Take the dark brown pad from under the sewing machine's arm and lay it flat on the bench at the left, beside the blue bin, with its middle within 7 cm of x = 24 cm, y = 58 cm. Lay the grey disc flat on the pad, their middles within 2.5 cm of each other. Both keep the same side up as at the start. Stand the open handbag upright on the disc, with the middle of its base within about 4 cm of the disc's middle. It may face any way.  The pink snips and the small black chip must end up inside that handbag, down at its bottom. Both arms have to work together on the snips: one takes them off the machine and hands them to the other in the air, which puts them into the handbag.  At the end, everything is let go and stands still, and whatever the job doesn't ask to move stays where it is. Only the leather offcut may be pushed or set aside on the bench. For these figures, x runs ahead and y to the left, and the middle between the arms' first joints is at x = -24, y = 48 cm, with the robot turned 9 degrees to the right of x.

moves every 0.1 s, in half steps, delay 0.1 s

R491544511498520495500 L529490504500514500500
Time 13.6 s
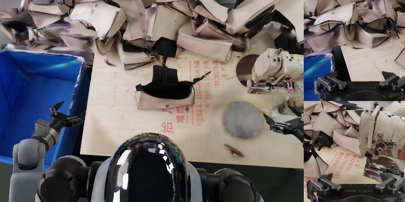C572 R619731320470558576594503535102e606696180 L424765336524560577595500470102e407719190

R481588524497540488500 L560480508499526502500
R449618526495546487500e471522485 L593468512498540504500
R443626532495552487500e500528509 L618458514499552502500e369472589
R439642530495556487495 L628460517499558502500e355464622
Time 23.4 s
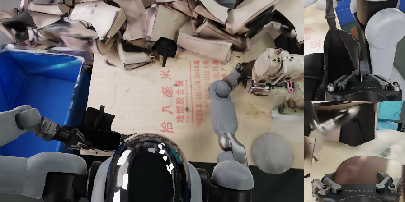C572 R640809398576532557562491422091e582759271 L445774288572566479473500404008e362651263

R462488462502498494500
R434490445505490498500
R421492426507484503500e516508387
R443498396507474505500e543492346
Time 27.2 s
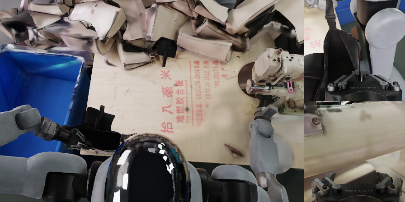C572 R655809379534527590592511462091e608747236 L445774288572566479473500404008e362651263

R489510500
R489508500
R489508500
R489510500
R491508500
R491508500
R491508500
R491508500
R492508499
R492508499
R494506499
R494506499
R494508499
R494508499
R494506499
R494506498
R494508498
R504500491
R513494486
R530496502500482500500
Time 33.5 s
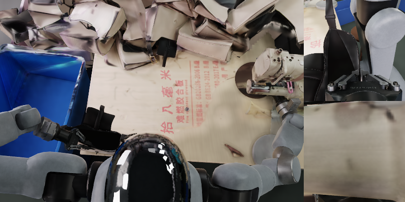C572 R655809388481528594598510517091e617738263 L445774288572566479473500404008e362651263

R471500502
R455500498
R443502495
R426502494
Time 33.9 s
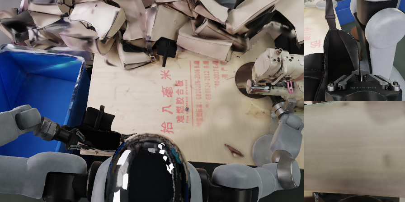C572 R650809388482527594598510516091e617740257 L445774288572566479473500404008e362651263

R414502493497496501500
R407500492497496503500
R406500492497494503500
R408502491499494502500
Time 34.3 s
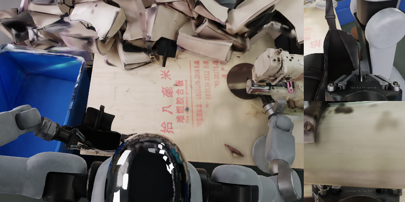C572 R637809386482529594598510515091e616741247 L445774288572566479473500404008e362651263

R410502491499494502500e482514462
R410502491497496501500e478516464
R407500492
R406502492498496504500
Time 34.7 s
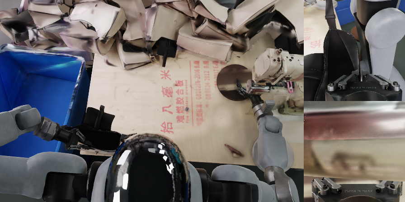C572 R623809385482531594598509515092e614742240 L445774288572566479473500404008e362651263

R408502491498496504500
R406502490497496503500
R404502491497496503500
R403502493498496504500
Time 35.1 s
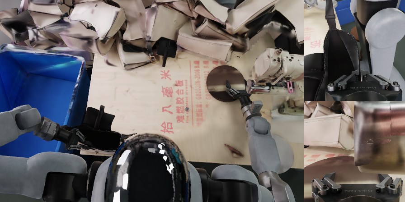C572 R610809383483532593598509515092e611744235 L445774288572566479473500404008e362651263

R403502493
R404502491
R404502491e464524482
R404502491e461526483
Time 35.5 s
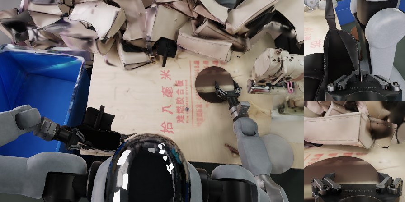C572 R594809382483532593598509515092e607746232 L445774288572566479473500404008e362651263

R409502493498500506500
R410502491
R402502490
R404502491
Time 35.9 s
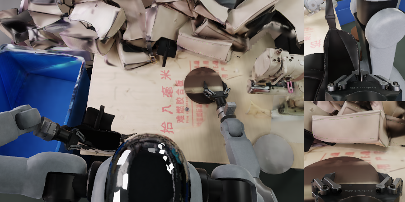C572 R580809381484533593599509514092e601750230 L445774288572566479473500404008e362651263

R406502492
R406504492
R406504490e455522493
R406504490e453522493
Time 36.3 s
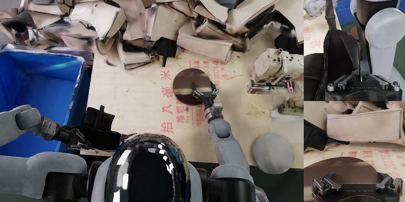C572 R565809380484533593599509514092e595754229 L445774288572566479473500404008e362651263

R408504491
R408504491
R406504490
R406504490
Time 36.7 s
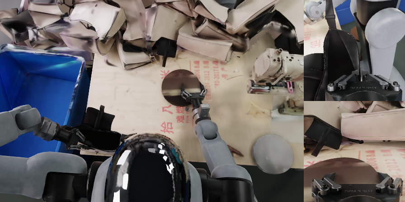C572 R551809379484532593599509514092e587757229 L445774288572566479473500404008e362651263

R408504491
R408504491
R408504491
R410504491501498503500
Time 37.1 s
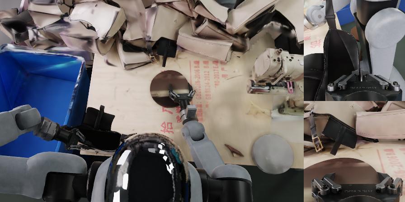C572 R536809378484532593599510514092e580760229 L445774288572566479473500404008e362651263

R410504491
R456486492488492508500
R500466491475486513500e551488507
R519464497463488504500e553490528
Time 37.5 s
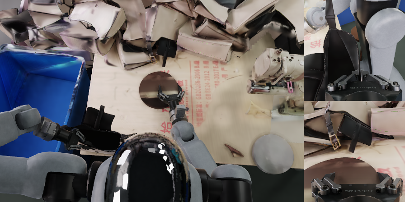C572 R526808375477541588597516518092e577761232 L445774288572566479473500404008e362651263

R513466506457490494500
R505472509459492495500
R504478511463494495500
R502484510476496496500e634446633
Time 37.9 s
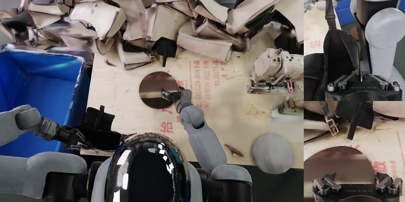C572 R527807373474568568596520517091e586759243 L445774288572566479473500404008e362651263

R510496502482494492500e612442608
R508498508493496495500
R499500508
R499504508e525480522
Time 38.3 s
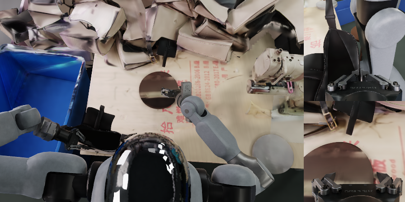C572 R529808372475575561597518518091e601752258 L445774288572566479473500404008e362651263

R500510504e534474528
R504510502
R503508499
R503508497
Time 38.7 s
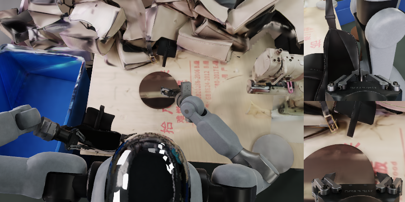C572 R528808373474574562597518518091e604750260 L445774288572566479473500404008e362651263

R503508497
R503508497
R503508497
R503508497
R503508497
R503508497
R503508497
R503508497
R503508497
R503508497
R507500490496504500500
R510494482494506499500
R492494483496504500500e513490516
R471494492e511488531
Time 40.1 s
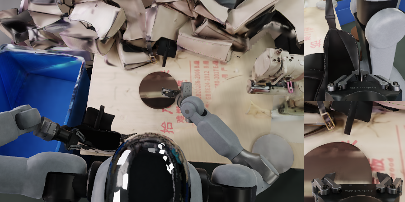C572 R529808371477576561597518514091e604750261 L445774288572566479473500404008e362651263

R444494493
R424494493
R412494492e464514539
R410494491e467508547
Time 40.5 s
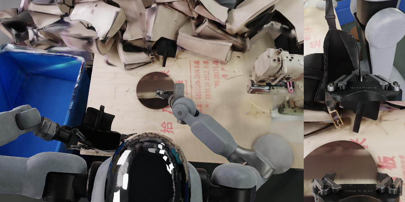C572 R519808370478576561598517513092e600751266 L445774288572566479473500404008e362651263

R412494492
R410494491
R411494489
R413494490e457506543
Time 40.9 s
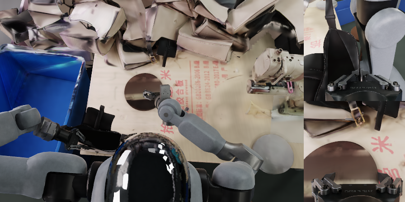C572 R504808368478576561598517514092e592754272 L445774288572566479473500404008e362651263

R413494490e460502548
R413494490
R414494491
R414494491
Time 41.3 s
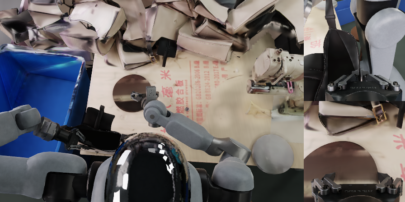C572 R489808366478576561598517514092e583756278 L445774288572566479473500404008e362651263

R446494494e470498528
R473494497e495492522
R494496504
R497496503
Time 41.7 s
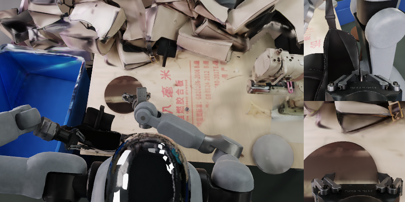C572 R482808365477576561597518515092e578757281 L445774288572566479473500404008e362651263

R497494503
R497494503
R497496503
R497496503
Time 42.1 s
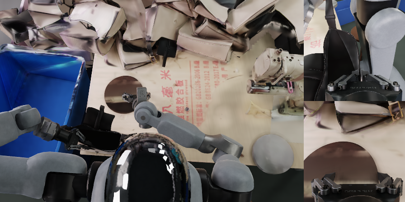C572 R482808365477576560597518515092e578757281 L445774288572566479473500404008e362651263

R497496501
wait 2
R523482503
R547468507
R585462500507506503500
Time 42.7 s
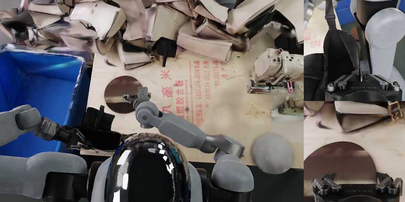C572 R485805365475576560597519515091e584755278 L445774288572566479473500404008e362651263

R608466488512512507500e601476448
R639474460516516513500e628464401
R661472450521520518500
R678478438521522518500
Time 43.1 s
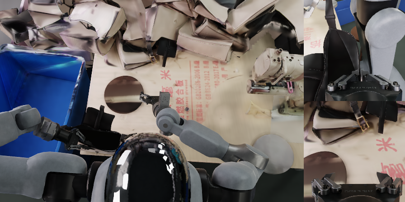C572 R512799360475565571596528507091e605746263 L445774288572566479473500404008e362651263

R678474438521522518500
R679476439521522516500e602376366
R679476439521522516500e582366383
R678484427518524519500
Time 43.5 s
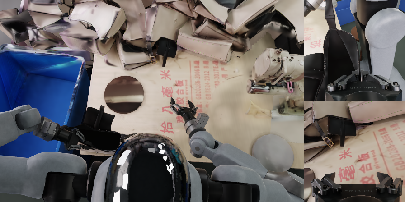C572 R546793348479548585590543498091e628723240 L445774288572566479473500404008e362651263

R675484424518524519500
R668492410518524519495
R663496401517524521495e507410424
R647504387514524523492e457456339
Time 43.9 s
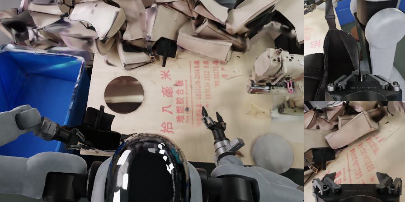C572 R577789333486532594580559492088e636699226 L445774288572566479473500404008e362651263

R661494371517532531494e436464317
R680500338515538535491e415460310
R676504326513536534493e396466324
R650506330512534533490e391480354
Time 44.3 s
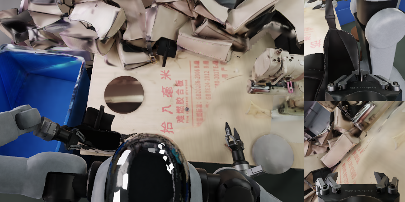C572 R602786308497517598559580488078e624694200 L445774288572566479473500404008e362651263

R630510343510532533493
R614508353511528535489
R611510354510528533492
R600520365511528531491e438520458
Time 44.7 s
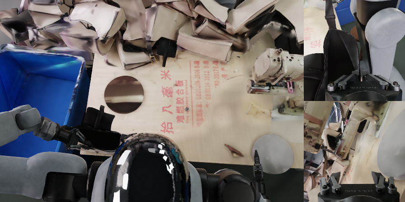C572 R625786279514509599532594487066e608694181 L445774288572566479473500404008e362651263

R589528375512526532494e438540467
R565556417517524527495
R538582453519520521500
R512590481520516520500
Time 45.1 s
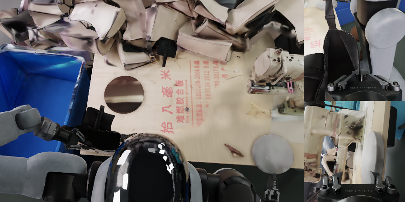C572 R637795261529500596509600497060e597706178 L445774288572566479473500404008e362651263

R507588488515514515500e432624527
R504554495508508508500e450574515
R511516494502508501500
R509500495
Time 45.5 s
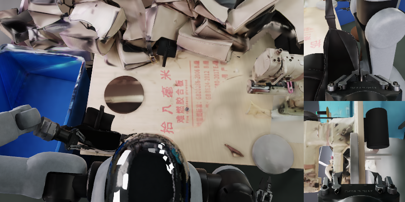C572 R637806260535495594502600504060e589723181 L445774288572566479473500404008e362651263

R503502497
R502502496
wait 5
R507498523500500500490
R517496547500500500490
R520490563503498499483
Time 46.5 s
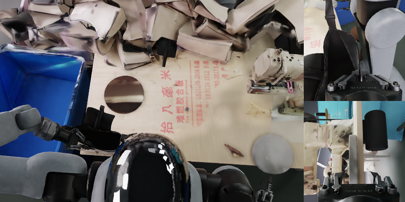C572 R639807263536497593502600502052e588723182 L445774288572566479473500404008e362651263

R521488568503498499487e496518509
R512492542503500499460e486516503
R505490518504502500460
R499498506502500501469
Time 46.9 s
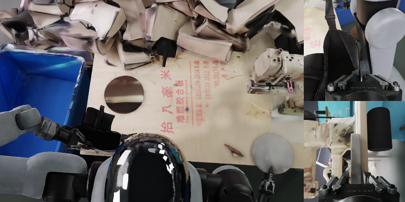C572 R642806271535496593503600503023e588725183 L445774288572566479473500404008e362651263

R500498504500500500477
R500498504500500500477
R500498504502500501477
R494476508499496502490
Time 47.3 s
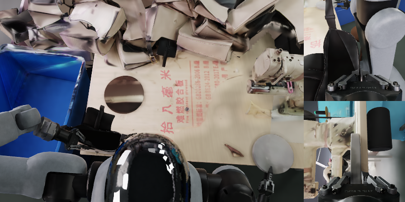C572 R642806271535496593502600503023e589723182 L445774288572566479473500404008e362651263

R489454510495492502490
R484436513496488500490
R489428515498488499490e508436471
R495450515500494500490e501464483
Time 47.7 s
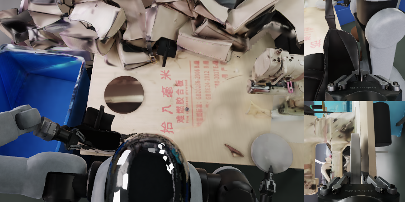C572 R639798272529503596501600497023e590715178 L445774288572566479473500404008e362651263

R500472509
R500486504
R503488503
R503488503
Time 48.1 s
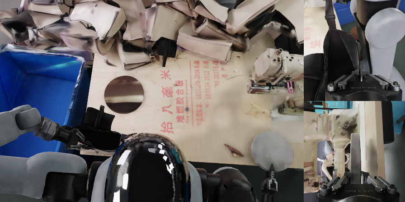C572 R639796273528503596500600497023e590712176 L445774288572566479473500404008e362651263

R502488505
R503490503
R502494501
hold
hold
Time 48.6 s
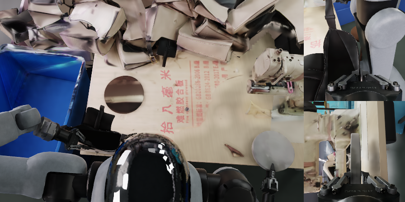C572 R639795273529502596501600498023e591711176 L445774288572566479473500404008e362651263

hold
R467496521500488500490
R433492538498478499490
R396490559497468501490
R378490569496462500490
R368488573496460500490
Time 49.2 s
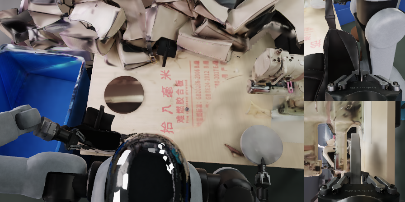C572 R621793283509504600502600496023e594709177 L445774288572566479473500404008e362651263

R370484572497460501490e524492510
R367484571497460503490e522500514
R370484572497462501490
R368484573497464501490
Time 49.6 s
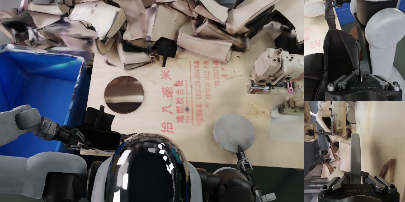C572 R596791297481507598504600493023e600708180 L445774288572566479473500404008e362651263

R364486572497466501490
R363486569499466502490
R363486569499468502490
R364490567500470500490e501554533
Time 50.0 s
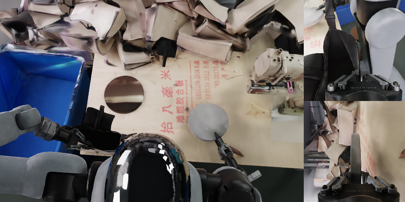C572 R571790311460510591506599491023e605714187 L445774288572566479473500404008e362651263

R360490566500470500490e494564534
R364488567501474503490
R362486566502474501490
R361490564500474500490
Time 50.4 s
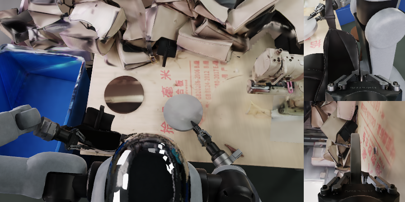C572 R544790324443512581509599491023e604726196 L445774288572566479473500404008e362651263

R361488564499474502490
R361486564501474503490
R361486564502474501490
R365492564500474500490
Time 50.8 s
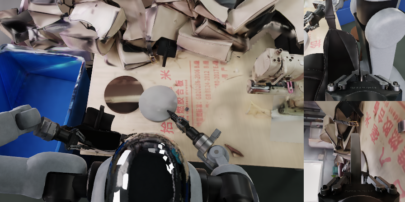C572 R517789337429513569511599492023e599742210 L445774288572566479473500404008e362651263

R366494562500474500490
R393500550502482501490
R416508538502488501490e487534579
R438522523498492499490e500518565
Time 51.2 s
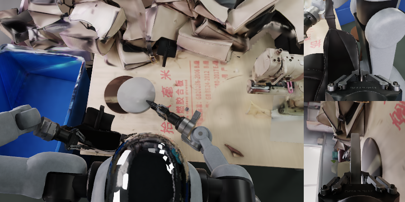C572 R496789347421513560511599493023e593754226 L445774288572566479473500404008e362651263

R449522517498494499490
R457526514
R457528514
R459528515e488512538
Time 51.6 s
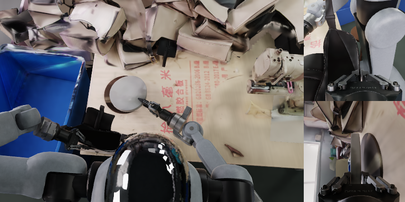C572 R488795350420514558512599493023e590757234 L445774288572566479473500404008e362651263

R459528515e489512541
R471516507502498501519
R485508500500498500519
R493506497498498499516
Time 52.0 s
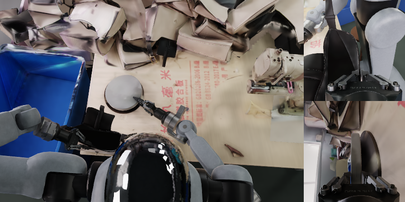C572 R484797353420512558511599494036e588759239 L445774288572566479473500404008e362651263

R493508495499498497505
R493512497489498484507
R490516498480498472506
R488494502479498469511e506500520
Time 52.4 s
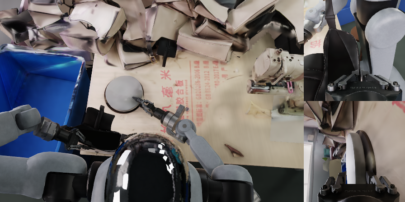C572 R483801353422527556522596485046e588759240 L445774288572566479473500404008e362651263

R491492505478498466508e499504532
R502494494487498475507
R515494485495500487500
R529504473496500494500
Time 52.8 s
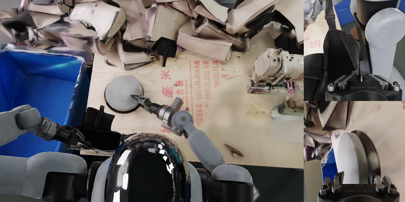C572 R484799352428546552538589475055e589758242 L445774288572566479473500404008e362651263

R535506474
R538502473504496495500
R537496470508490491500
R546488465520482478500e571458496
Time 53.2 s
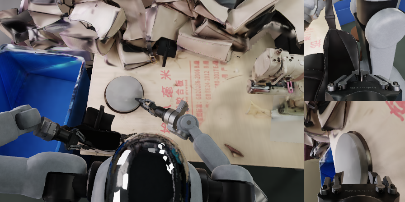C572 R490798348427545552541589479056e598754239 L445774288572566479473500404008e362651263

R554478460533474469500e589444502
R570480459539468460500
R584486462538468458500
R607500470538472453500
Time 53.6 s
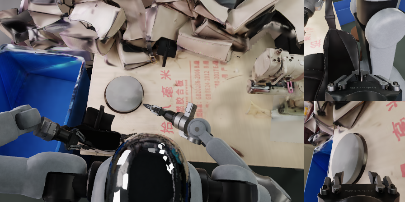C572 R504793341429549550563576513056e614741238 L445774288572566479473500404008e362651263

R622510475539474451500
R630520478537476451493
R632522481537476451493
R632522481536478452492
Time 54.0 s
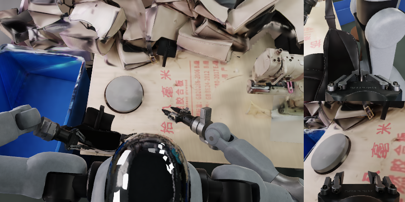C572 R529794338438556554578542546051e630720236 L445774288572566479473500404008e362651263

R635522480534478452495e544394484
R620522480530480456495e532408488
R609520486527484464500
R566518489513492480500
